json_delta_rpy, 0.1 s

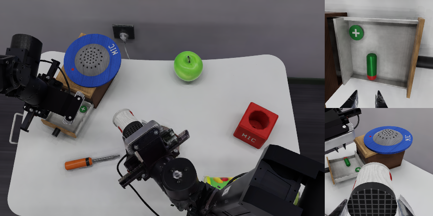R 290 42 147, 79 56 -26, 60 -79 10, 48. L 401 251 77, 22 -12 -97, -89 39 -25, 17. Camera 7 0 865, 43 -2 -90, 0 -100 2

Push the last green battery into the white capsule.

{"right": {"grip": 0.43}, "left": {"position": {"x": 1.3, "y": 0.0, "z": -3.0}, "rotation": {"roll": 0.2, "pitch": -0.2, "yaw": -0.2}, "grip": 0.20}}
